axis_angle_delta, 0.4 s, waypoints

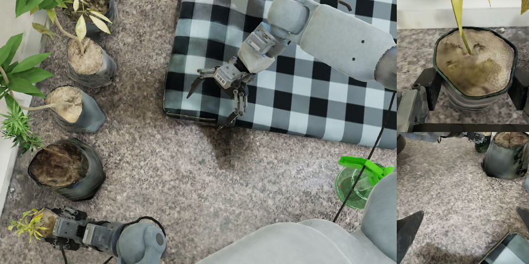R 380 -146 191, -21 82 -53, 97 26 0, 101. L 345 302 52, 55 67 -50, 78 -63 1, 58. Camera 115 4 1329, 20 -10 -97, -47 -88 0

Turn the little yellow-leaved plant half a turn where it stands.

right position: 0.0 0.0 0.0; rotation: -0.84 0.47 0.26 0.1; gripper: 10.1
left position: 0.0 -0.1 0.0; rotation: 0.49 0.17 -0.85 0.6; gripper: 7.9
